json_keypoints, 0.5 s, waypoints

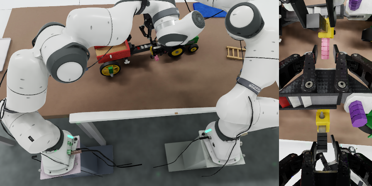R 440 -104 146, -63 -16 -76, 22 -98 2, 39. L 389 -118 107, 28 32 -90, 24 -93 -26, 35. Camera -235 17 914, 44 -3 -90, -6 -100 0
{"right": {"points": [515.8, -85.7, 237.1, 433.6, -75.7, 145.3, 446.6, -133.3, 146.4]}, "left": {"points": [356.3, -156.9, 215.8, 396.2, -143.8, 100.0, 382.8, -92.3, 114.4]}}

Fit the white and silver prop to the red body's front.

{"right": {"points": [515.7, -81.1, 261.6, 434.4, -68.7, 169.3, 447.3, -127.3, 169.5]}, "left": {"points": [347.5, -103.6, 279.1, 385.9, -92.0, 162.6, 373.4, -39.8, 176.9]}}
